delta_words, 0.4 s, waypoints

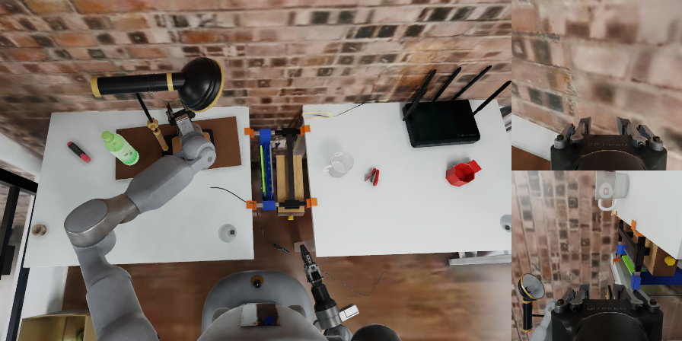R 157 1058 75, -32 1 95, 0 100 -1, 37. L -296 1005 591, -41 38 83, 90 -1 45, 41. Camera 1148, 0 95 31, 100 0 0

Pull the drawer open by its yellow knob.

R left 3 down 147 away 65 open 5 L right 0 tipaway 0 open 1
